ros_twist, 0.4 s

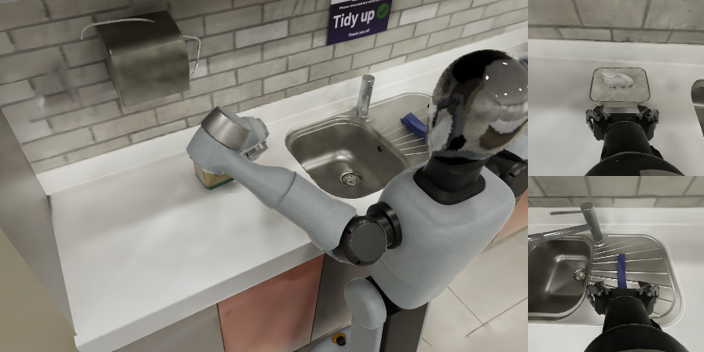R 453 -560 104, 48 0 -88, 1 -100 0, 101. L 584 263 65, 50 5 -87, 10 -100 0, 99. Camera -363 627 1056, 62 -33 -71, -46 -89 1

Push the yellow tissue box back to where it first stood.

right_twist: {linear: {x: 0.000, y: 0.000, z: 0.000}, angular: {x: 0.00, y: 0.00, z: 0.00}}
right_gripper: {position: 0.101}
left_twist: {linear: {x: -0.015, y: -0.001, z: 0.011}, angular: {x: 0.00, y: 0.00, z: 0.00}}
left_gripper: {position: 0.099}
